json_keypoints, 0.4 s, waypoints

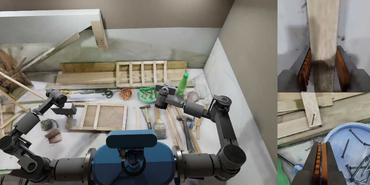R 587 -238 66, 63 -22 -74, -32 -95 1, 1. L 400 454 28, 1 -1 -100, -6 -100 1, 22. Camera -132 -19 1100, 55 -1 -83, -3 -100 -1
{"right": {"points": [511.7, -211.6, 155.3, 590.9, -228.1, 66.0, 584.0, -248.3, 66.2]}, "left": {"points": [399.5, 454.9, 147.7, 399.0, 433.2, 27.8, 401.8, 475.3, 27.6]}}

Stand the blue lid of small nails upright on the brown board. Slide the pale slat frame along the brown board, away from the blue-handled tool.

{"right": {"points": [406.2, -74.6, 166.3, 480.3, -45.3, 76.0, 485.4, -64.7, 76.1]}, "left": {"points": [400.0, 453.8, 147.8, 399.8, 443.4, 27.8, 401.3, 463.3, 27.7]}}
